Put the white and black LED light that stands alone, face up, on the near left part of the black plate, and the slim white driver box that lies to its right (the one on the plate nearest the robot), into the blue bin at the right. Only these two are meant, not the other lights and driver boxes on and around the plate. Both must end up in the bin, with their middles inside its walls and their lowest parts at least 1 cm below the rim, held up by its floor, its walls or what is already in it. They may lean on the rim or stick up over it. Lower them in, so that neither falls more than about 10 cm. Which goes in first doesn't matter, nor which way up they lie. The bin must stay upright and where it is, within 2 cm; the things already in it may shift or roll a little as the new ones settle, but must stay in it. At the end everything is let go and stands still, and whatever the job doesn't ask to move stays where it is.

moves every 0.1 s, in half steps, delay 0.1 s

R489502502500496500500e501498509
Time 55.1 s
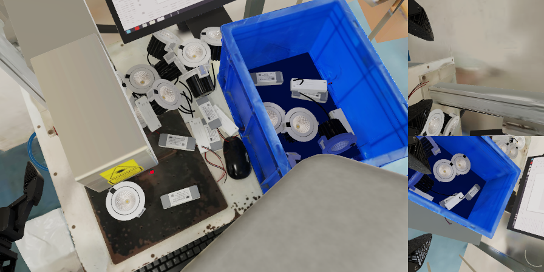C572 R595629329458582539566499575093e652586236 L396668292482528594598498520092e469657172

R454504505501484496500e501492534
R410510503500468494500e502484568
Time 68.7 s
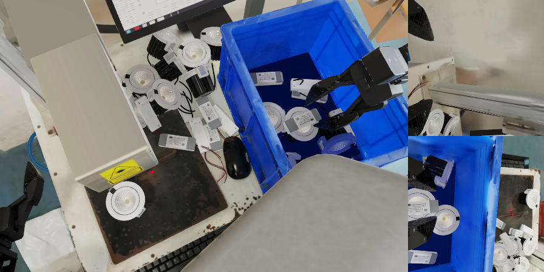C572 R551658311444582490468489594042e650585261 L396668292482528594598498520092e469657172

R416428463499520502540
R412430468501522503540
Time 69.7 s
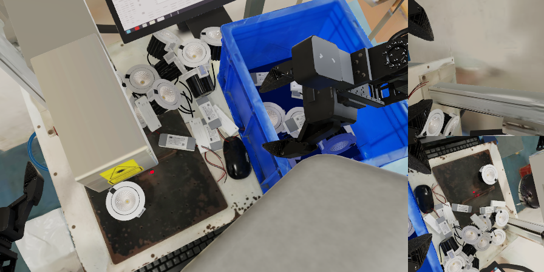C572 R522637301443581508500491600092e636578289 L396668292482528594598498520092e469657172

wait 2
R489508502e496502507
R459536507501500503500e473506531
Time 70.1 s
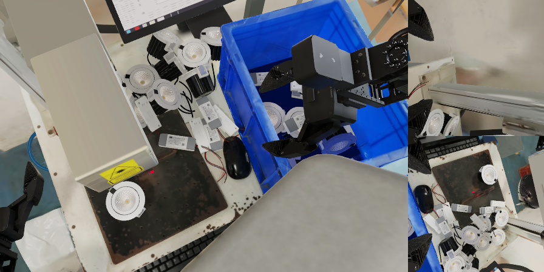C572 R521636301442581508500490599092e634578291 L396668292482528594598498520092e469657172

R423580503501498504500e443516561
R402624479499496504500e415534583
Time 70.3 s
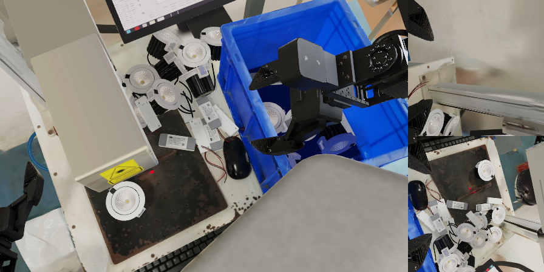C572 R512642304439579511501487599092e629579297 L396668292482528594598498520092e469657172

R393656442494498504500e392560586
R401670401490498505500e382586574
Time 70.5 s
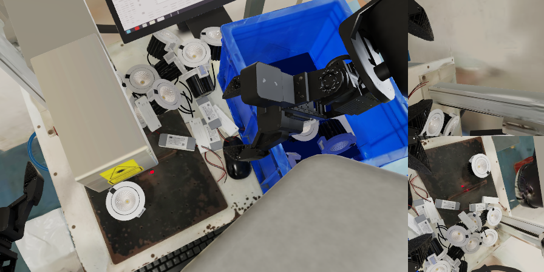C572 R499656301437577512501486599092e618585305 L396668292482528594598498520092e469657172

R420664365487498506500e383604551
R444638350487498506500e396606526
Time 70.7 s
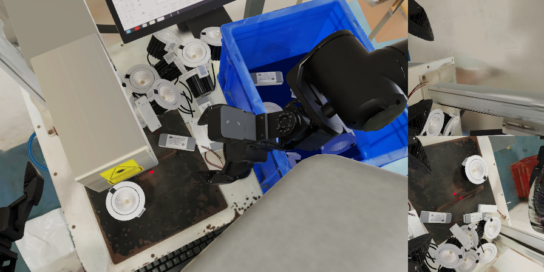C572 R491668293434575511502488599092e609591310 L396668292482528594598498520092e469657172

R467602362488498504500e419590508
R486560404490498503500e452558498
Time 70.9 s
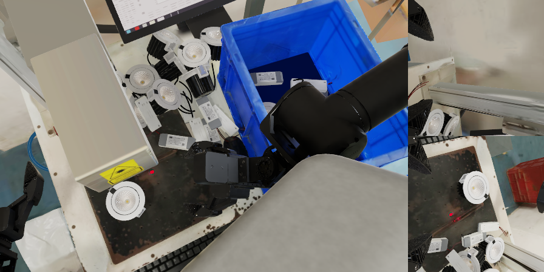C572 R485682275432573507502492600092e598603312 L396668292482528594598498520092e469657172

R498526455494498500500e484524497
R503508491
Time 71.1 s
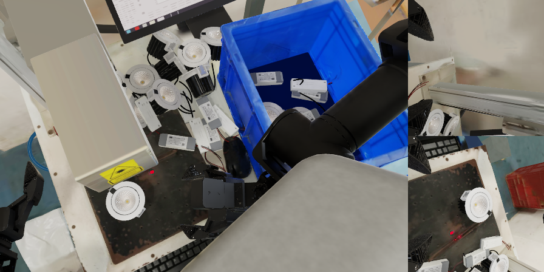C572 R484685270432573505501494600092e595606312 L396668292482528594598498520092e469657172

hold
hold
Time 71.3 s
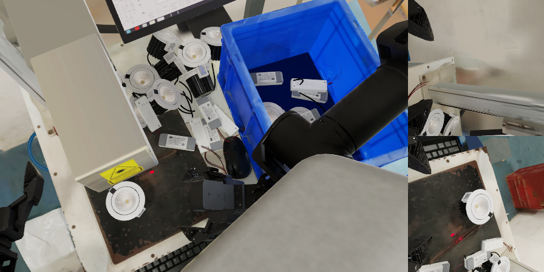C572 R484685270432573505501494600092e594607312 L396668292482528594598498520092e469657172

hold
R469508504501506503500e475522498
R398514514503518510500e421566490
R346512506499528516500e383598472
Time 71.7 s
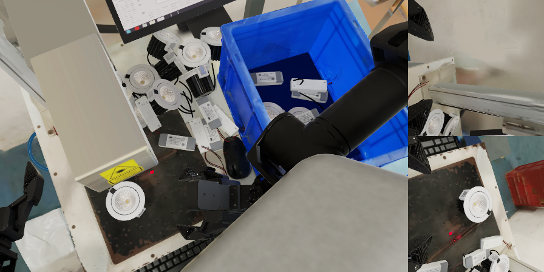C572 R475687272430571511508492599092e587613311 L396668292482528594598498520092e469657172

R371504494495526513500e404584465
R444504491494512504500e457540479
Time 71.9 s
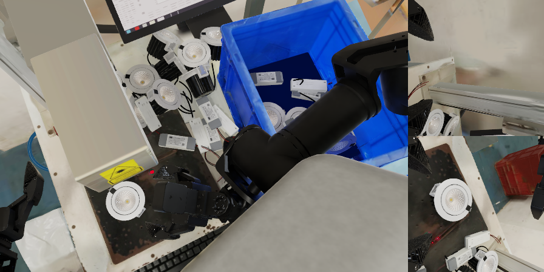C572 R461687272428567517518494598092e578620309 L396668292482528594598498520092e469657172

R487502495
hold
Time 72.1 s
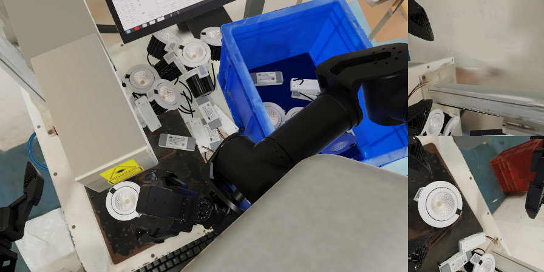C572 R459687272428567517519495598092e575623307 L396668292482528594598498520092e469657172

hold
hold
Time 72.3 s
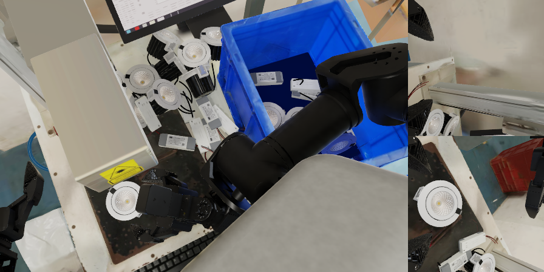C572 R459687272428567517519495598092e575623307 L396668292482528594598498520092e469657172

R491506501
R484508503
R482508502
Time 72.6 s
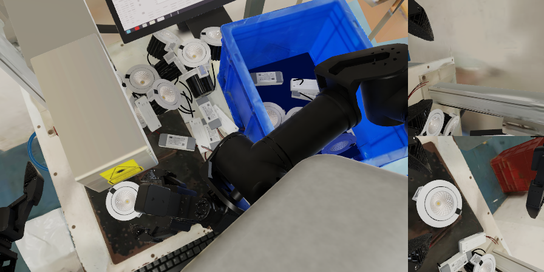C572 R458688272428567517519495598092e574623307 L396668292482528594598498520092e469657172

R487506502
R487506502
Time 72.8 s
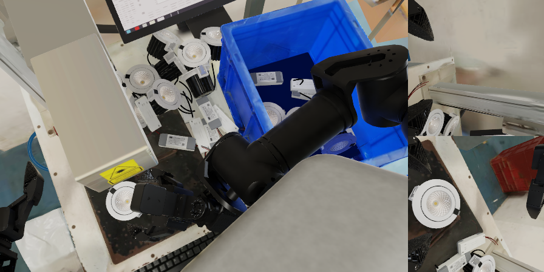C572 R456689272428567517519496598092e573624307 L396668292482528594598498520092e469657172

R486506504
R486506504
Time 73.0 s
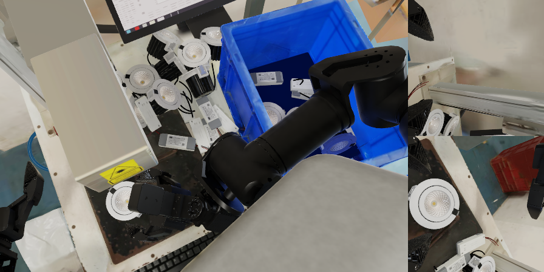C572 R455690273428567517519496598092e572624306 L396668292482528594598498520092e469657172

R489506502
R489504502
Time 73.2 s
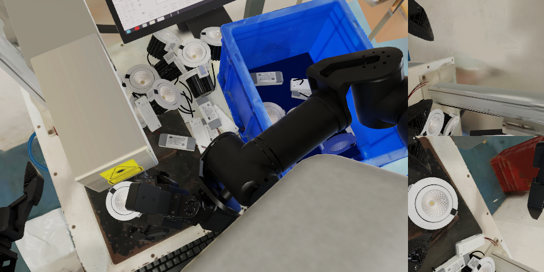C572 R454691273428567517519496598092e571624306 L396668292482528594598498520092e469657172

R491504501
R491502501
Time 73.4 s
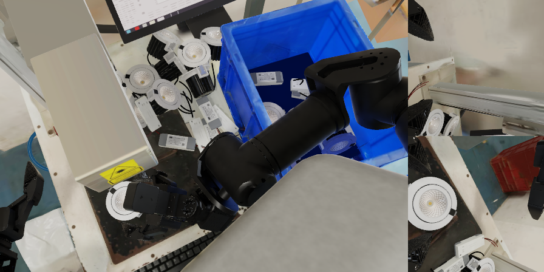C572 R453691273428567517519496598092e570624306 L396668292482528594598498520092e469657172

R494502500
R494502500
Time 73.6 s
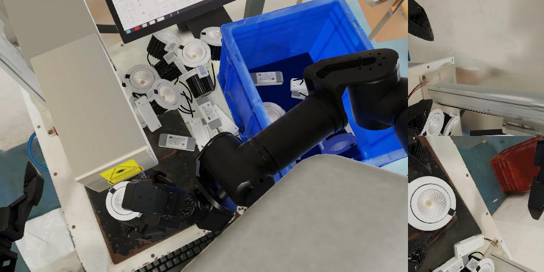C572 R453691273428567517519496598092e570624306 L396668292482528594598498520092e469657172

R493502502
R491502501
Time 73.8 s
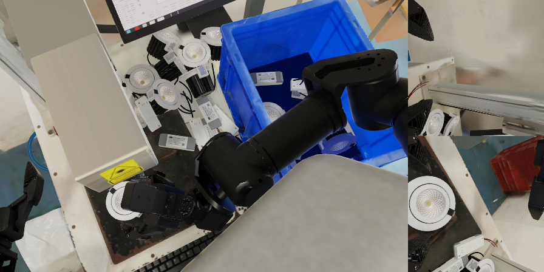C572 R452692273428567517519496598092e569625306 L396668292482528594598498520092e469657172

R491502501
R491502501
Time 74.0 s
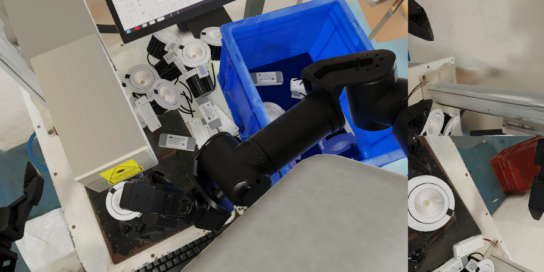C572 R451692274428567517519496598092e569625306 L396668292482528594598498520092e469657172

R493502502
R493502502
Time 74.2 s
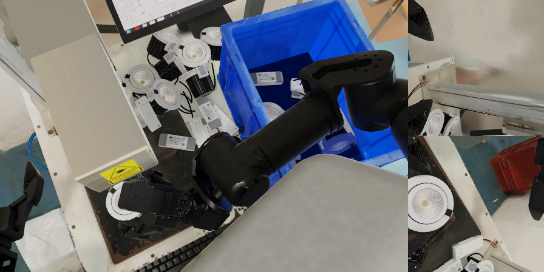C572 R451692274428567517519496598092e568625305 L396668292482528594598498520092e469657172

R491502501
R491502501
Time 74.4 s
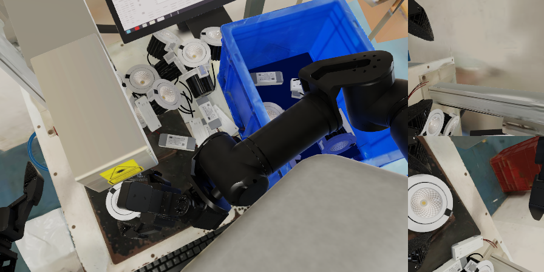C572 R450693274428567517519496598092e568625305 L396668292482528594598498520092e469657172

R493502502
R496500501502500501478
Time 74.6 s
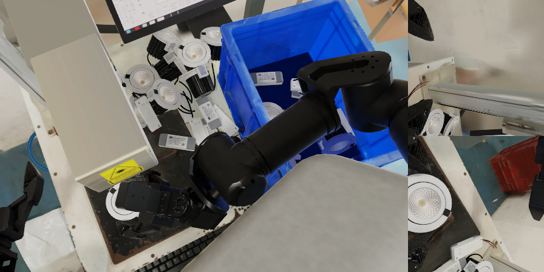C572 R450693274428567517519496598092e567625305 L396668292482528594598498520092e469657172

R498500499502500501478
R498500499500500500482
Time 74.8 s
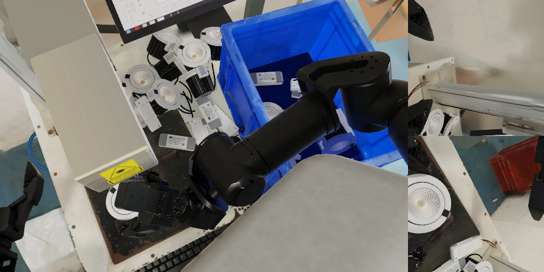C572 R449693274428567517519495598088e567625305 L396668292482528594598498520092e469657172

R500500500500500500483
R500500500500500500483
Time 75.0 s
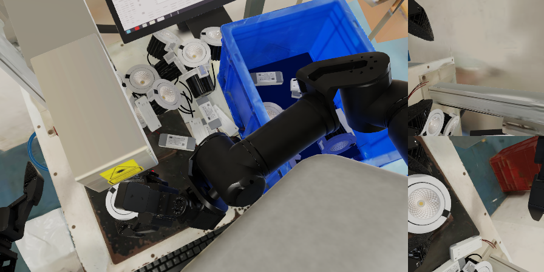C572 R449693274428567517519495598088e568625305 L396668292482528594598498520092e469657172

R500500500500500500483
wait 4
R522482493
R542464487501498503490
R538466488501496504490
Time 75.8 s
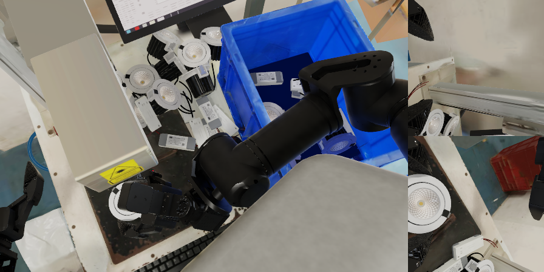C572 R454690273428567517519496598088e570624306 L396668292482528594598498520092e469657172

R530482493501496504490
R525488494
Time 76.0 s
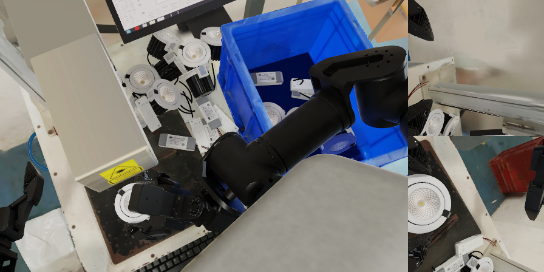C572 R457688272427566516518496598088e574623307 L396668292482528594598498520092e469657172

R526490492501496504490
R525488494501496504490
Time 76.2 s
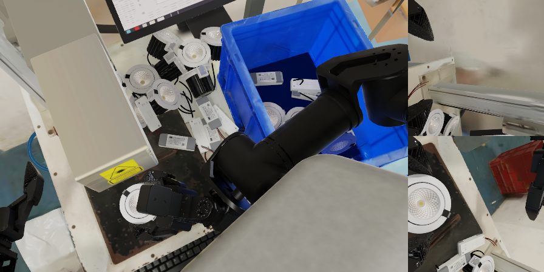C572 R459687271425565515516496599088e577623307 L396668292482528594598498520092e469657172

R528490493501496503490
R524488491501496504490
